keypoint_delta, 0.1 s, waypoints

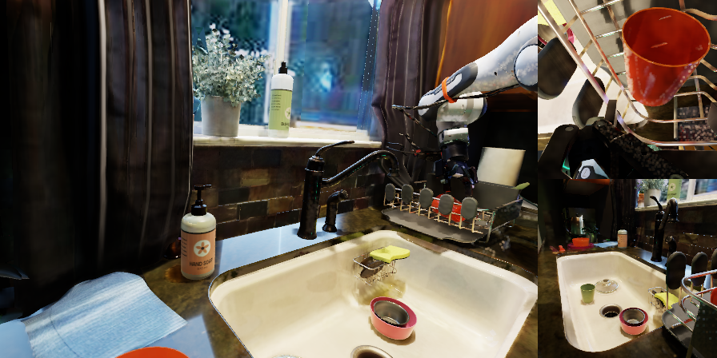R 631 172 823, -5 88 -47, 97 15 17, 83. Camera 310, 1 20 98, 100 -7 0

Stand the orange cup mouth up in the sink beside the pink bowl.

R498501500496497495504499497
